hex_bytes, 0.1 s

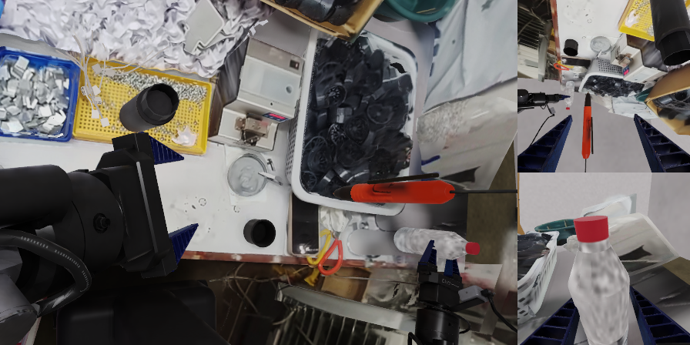R 812 676 -111, 35 11 93, 93 5 -35, 61. L 127 477 4, 69 71 16, -22 0 97, 82. Camera 803, 43 90 6, 90 -43 0

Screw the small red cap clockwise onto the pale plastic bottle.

7ED804808800800800CEE80080080080080080032A
